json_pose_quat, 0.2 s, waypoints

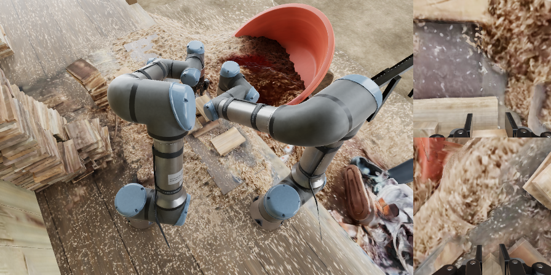R 479 -76 45, 0 3 -100, -98 21 0, 23. L 587 50 47, -2 -2 -100, 54 -84 0, 42. Camera -181 16 984, 48 -2 -88, 1 -100 2
{"right": {"position": [0.479, -0.076, 0.045], "rotation": [0.012, -0.627, 0.779, 0.012], "gripper": 0.023}, "left": {"position": [0.587, 0.050, 0.047], "rotation": [0.006, 0.959, 0.283, -0.014], "gripper": 0.042}}

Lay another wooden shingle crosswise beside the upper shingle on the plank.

{"right": {"position": [0.479, -0.074, 0.036], "rotation": [0.016, -0.627, 0.779, 0.012], "gripper": 0.000}, "left": {"position": [0.584, 0.047, 0.033], "rotation": [0.008, 0.960, 0.279, -0.018]}}
